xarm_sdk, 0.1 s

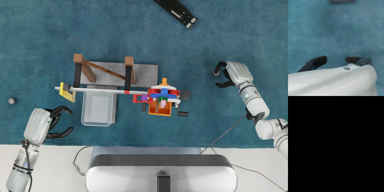R 495 -270 63, -7 64 -77, 100 0 -9, 38, tips 1 100 115, -9 131 138, -14 82 80, -29 82 69, -48 84 66. L 311 248 223, 14 -89 -44, 95 0 30, 39, tips -4 93 116, 13 126 139, 14 82 75, 29 81 63, 47 85 58. Camera 218 13 1135, 19 0 -98, 0 -100 0
right.set_servo_cartesian([494.5, -270.1, 63.2, -173.1, -39.5, 85.4])
right.set_gripper_position(335)
right.move_thumb(1.0, 100.2, 114.6)
right.move_index(-9.5, 130.5, 138.0)
right.move_middle(-13.7, 82.2, 80.0)
right.move_ring(-29.1, 81.9, 68.7)
right.move_little(-48.2, 84.3, 66.0)
left.set_servo_cartesian([310.9, 248.2, 223.4, 145.9, 58.0, 60.1])
left.set_gripper_position(350)
left.move_thumb(-3.6, 93.0, 116.4)
left.move_index(13.5, 125.6, 138.7)
left.move_middle(13.8, 82.1, 75.5)
left.move_ring(28.8, 81.3, 63.5)
left.move_little(46.8, 85.2, 58.2)

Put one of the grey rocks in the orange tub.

right.set_servo_cartesian([520.2, -288.7, 48.6, -178.4, -32.9, 89.9])
right.set_gripper_position(398)
right.move_thumb(1.1, 100.3, 114.4)
right.move_index(-9.5, 130.3, 138.0)
right.move_middle(-13.6, 82.2, 79.8)
left.set_servo_cartesian([317.9, 308.8, 217.5, 150.8, 45.5, 66.6])
left.set_gripper_position(415)
left.move_thumb(-3.7, 93.4, 115.9)
left.move_index(13.5, 125.0, 138.6)
